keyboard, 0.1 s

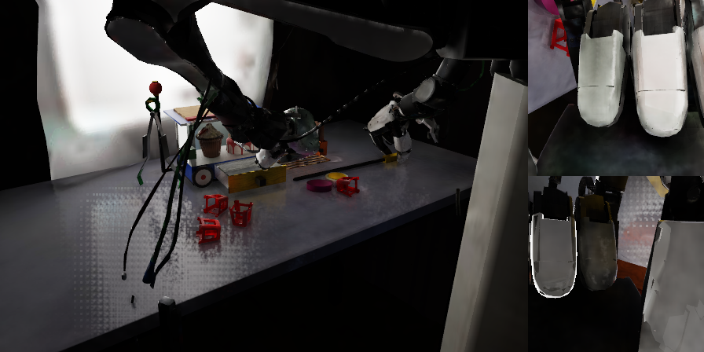R 348 399 1097, -9 99 -5, 46 0 -89, 26, tips 41 96 68, 43 44 73, 27 74 5, 41 73 -7, 56 69 -19. L 24 333 879, -13 96 26, 87 -1 50, 29, tips 34 -101 74, 36 -46 76, 19 -74 13, 33 -75 -3, 47 -74 -14. Camera 412, 0 38 92, 100 0 0

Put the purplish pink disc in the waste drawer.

R> a1 r10 s1 z11 L> d10 r4 w10 k2 q2 l1 z11 thumb 0 -2 0 index 0 2 0
